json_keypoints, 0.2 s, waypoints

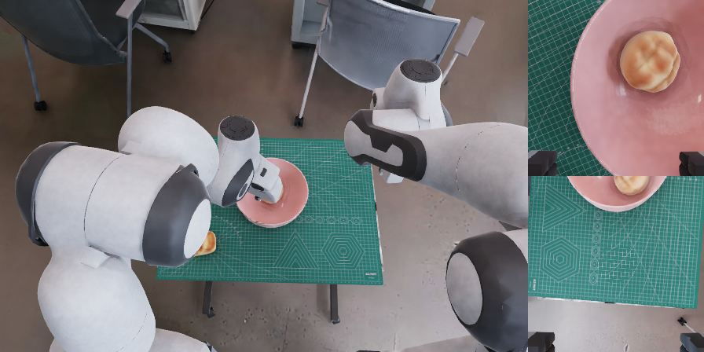R 476 -205 271, 0 0 -100, 100 10 0, 77. L 429 117 141, 0 1 -100, -38 -92 -1, 78. Camera -40 42 1120, 46 2 -89, 5 -100 0
{"right": {"points": [476.4, -205.6, 391.1, 427.7, -210.0, 271.2, 524.6, -200.7, 271.0]}, "left": {"points": [428.8, 116.2, 260.7, 410.0, 72.0, 140.4, 447.5, 162.2, 141.0]}}

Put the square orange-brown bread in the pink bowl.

{"right": {"points": [476.2, -205.8, 391.2, 427.1, -210.2, 271.4, 524.6, -200.9, 271.1]}, "left": {"points": [406.1, 141.6, 258.7, 380.0, 100.0, 138.7, 431.3, 183.4, 138.6]}}
